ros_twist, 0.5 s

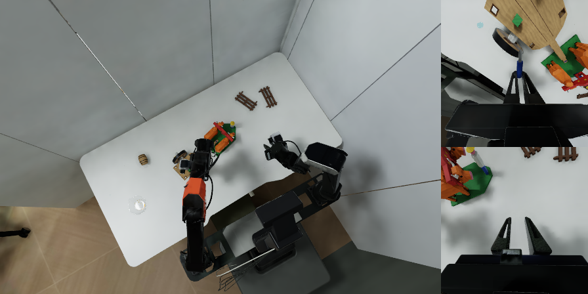R 306 -203 72, 69 6 -72, -3 -99 -10, 25. L 326 116 123, -1 0 -100, 82 -57 -1, 9. Camera 119 148 1462, 20 -10 -98, -46 -89 0

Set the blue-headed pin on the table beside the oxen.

right_twist: {linear: {x: 0.001, y: -0.001, z: 0.000}, angular: {x: 0.00, y: 0.00, z: 0.00}}
right_gripper: {position: 0.026}
left_twist: {linear: {x: -0.038, y: -0.122, z: -0.018}, angular: {x: 0.00, y: 0.00, z: -0.70}}
left_gripper: {position: 0.000}
